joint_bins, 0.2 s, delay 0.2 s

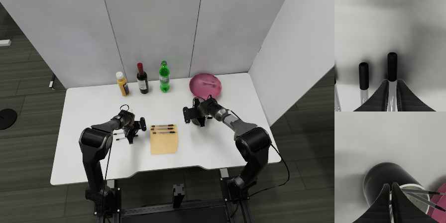R joints 24 102 -66 -3 40 -73, 362 -155 114, 30 13 -95, 94 11 31, 2. L joints -22 113 -62 8 45 56, 315 203 14, -2 9 -100, -99 -13 1, 8. Camera -133 16 1063, 49 -2 -87, -8 -100 -2

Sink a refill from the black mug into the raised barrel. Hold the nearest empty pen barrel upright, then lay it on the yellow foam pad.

136 121 111 128 152 136 0 122 89 166 128 78 92 0
